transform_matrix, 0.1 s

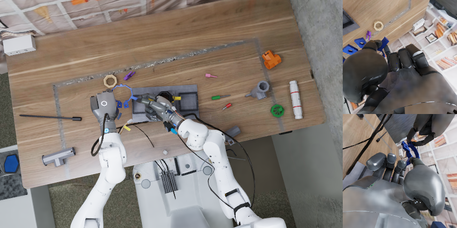R 561 99 241, 33 93 17, -39 -3 92, 14, tips -44 -147 236, -43 -170 235, -11 -127 172, 11 -127 167, 23 -134 139. L 581 209 254, 29 27 -92, 89 27 36, 8, tips -65 155 216, -66 172 218, -32 148 127, -13 151 125, 2 166 111. Camera 290 20 1384, 16 -3 -99, -21 -98 0
right matrix: -0.861 -0.386 0.330 0.561 0.369 -0.029 0.929 0.099 -0.349 0.922 0.167 0.241; gripper: 0.014; thumb: -0.044 -0.147 0.236; index: -0.043 -0.170 0.235; middle: -0.011 -0.127 0.172; ring: 0.011 -0.127 0.167; little: 0.023 -0.134 0.139
left matrix: -0.343 0.895 0.286 0.581 0.926 0.269 0.266 0.209 0.161 0.356 -0.921 0.254; gripper: 0.008; thumb: -0.065 0.155 0.216; index: -0.066 0.172 0.218; middle: -0.032 0.148 0.127; ring: -0.013 0.151 0.125; little: 0.002 0.166 0.111

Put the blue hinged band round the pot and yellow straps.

right matrix: -0.896 -0.347 0.276 0.564 0.304 -0.026 0.952 0.095 -0.323 0.937 0.129 0.249; gripper: 0.000
left matrix: -0.235 0.930 0.281 0.588 0.948 0.156 0.277 0.215 0.213 0.332 -0.919 0.264; gripper: 0.000
